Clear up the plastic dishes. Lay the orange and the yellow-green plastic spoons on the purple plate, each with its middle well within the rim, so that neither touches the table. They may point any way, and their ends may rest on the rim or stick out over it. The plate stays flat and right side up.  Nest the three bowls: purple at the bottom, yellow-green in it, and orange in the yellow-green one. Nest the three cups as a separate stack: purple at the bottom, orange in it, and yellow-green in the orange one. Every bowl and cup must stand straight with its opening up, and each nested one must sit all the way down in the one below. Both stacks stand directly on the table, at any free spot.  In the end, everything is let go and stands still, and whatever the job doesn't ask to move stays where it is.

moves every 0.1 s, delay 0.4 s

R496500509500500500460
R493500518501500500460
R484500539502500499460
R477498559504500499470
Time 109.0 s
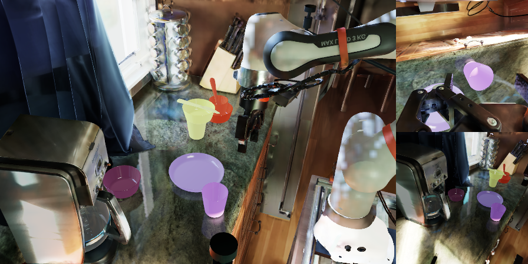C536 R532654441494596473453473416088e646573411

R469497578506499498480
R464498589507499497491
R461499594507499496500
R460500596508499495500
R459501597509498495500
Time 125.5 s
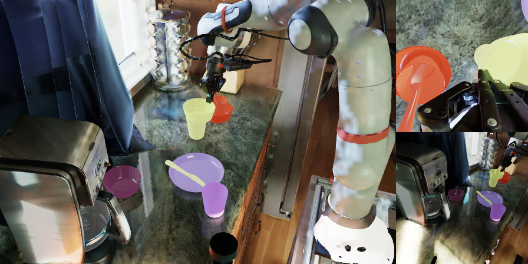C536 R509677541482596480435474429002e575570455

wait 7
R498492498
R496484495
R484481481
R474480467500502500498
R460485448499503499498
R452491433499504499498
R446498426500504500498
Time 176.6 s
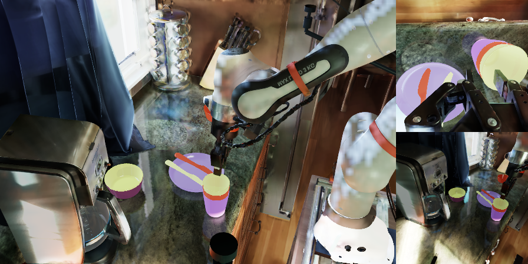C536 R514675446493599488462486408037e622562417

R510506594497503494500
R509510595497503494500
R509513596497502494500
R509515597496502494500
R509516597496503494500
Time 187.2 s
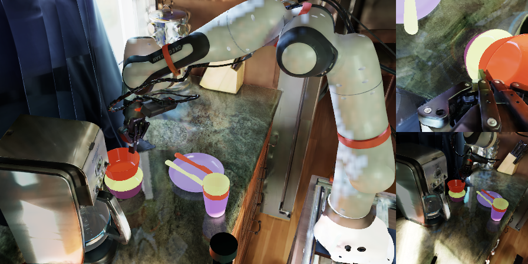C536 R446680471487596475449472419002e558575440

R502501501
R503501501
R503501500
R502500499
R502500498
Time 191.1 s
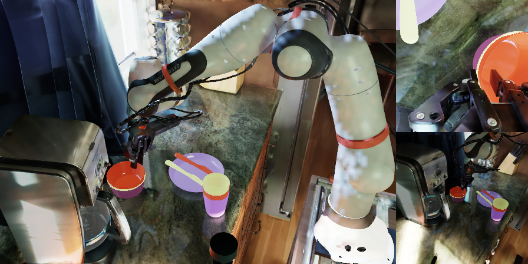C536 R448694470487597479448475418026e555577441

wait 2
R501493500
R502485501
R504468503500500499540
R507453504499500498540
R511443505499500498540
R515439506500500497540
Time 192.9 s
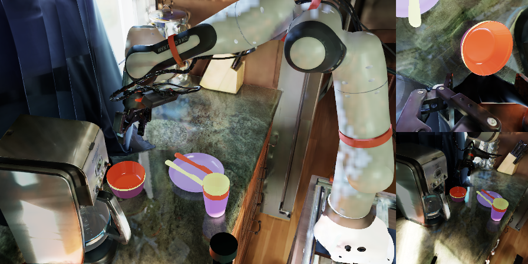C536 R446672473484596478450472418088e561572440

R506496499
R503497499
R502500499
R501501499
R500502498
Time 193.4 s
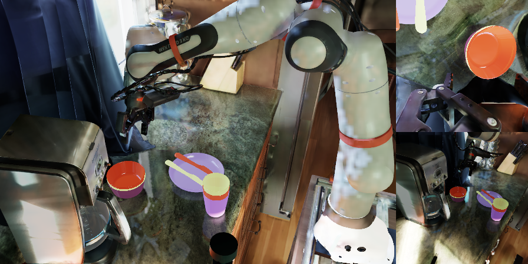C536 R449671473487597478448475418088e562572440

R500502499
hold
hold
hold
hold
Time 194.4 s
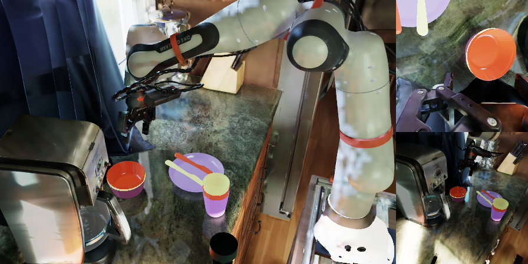C536 R450671473488597478448475418088e563571440

hold
hold
hold
hold
hold
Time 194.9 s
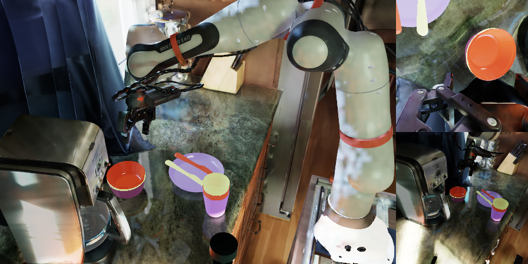C536 R450671473488597478448475418088e563571440

hold
hold
hold
hold
hold
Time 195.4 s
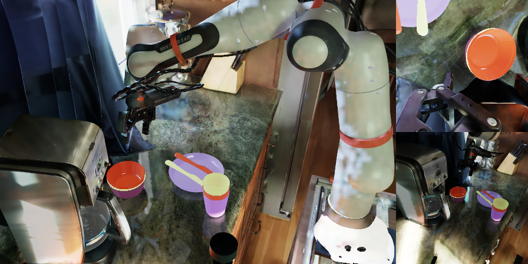C536 R450671473488597478448475418088e563571440

done
